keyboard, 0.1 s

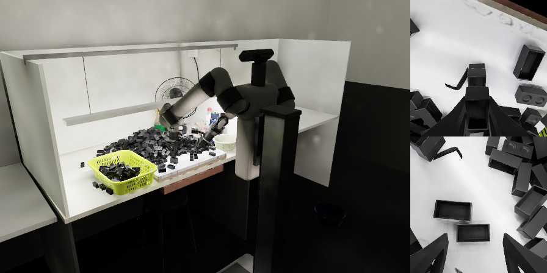R -46 708 1694, -60 80 -5, -9 0 100, 57. L -176 690 1612, -1 100 -1, -48 -1 -88, 21. Camera 753, 0 34 94, 100 0 0

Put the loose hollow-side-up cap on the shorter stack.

R> a1 f2 L> f1 x5
